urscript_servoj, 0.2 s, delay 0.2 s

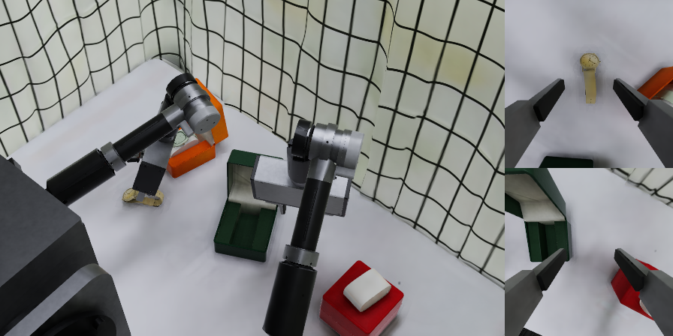R joints 131 -100 -107 -84 6 111 -3, 509 -99 146, 24 11 -96, 43 -90 0, 56. L joints 55 110 105 69 -160 123 -136, 414 210 69, -18 28 -94, 86 52 -1, 57. Camera -55 -454 1092, 48 40 -78, 64 -77 0
servoj([2.2847, -1.7392, -1.8675, -1.4684, 0.1042, 1.9305, -0.0455]) # right
rq_move(80) # right
servoj([0.9513, 1.9113, 1.8317, 1.2005, -2.7848, 2.1505, -2.3753]) # left
rq_move(78) # left

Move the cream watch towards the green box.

rq_move(81) # right
servoj([0.9528, 1.9094, 1.8325, 1.1892, -2.7858, 2.1410, -2.3998]) # left
rq_move(114) # left
